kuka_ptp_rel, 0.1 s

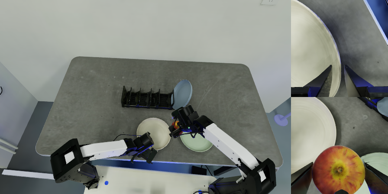R joints 35 83 64 -45 0 -3, 286 -107 119, 32 24 -91, 61 -79 1, 68. L joints -58 84 41 -24 -11 66, 194 64 30, 36 -22 -91, -77 47 -42, 17. Camera -92 44 959, 55 4 -84, 9 -100 1

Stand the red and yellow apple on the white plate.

R: GRIP(52.1)
L: GRIP(18.3)
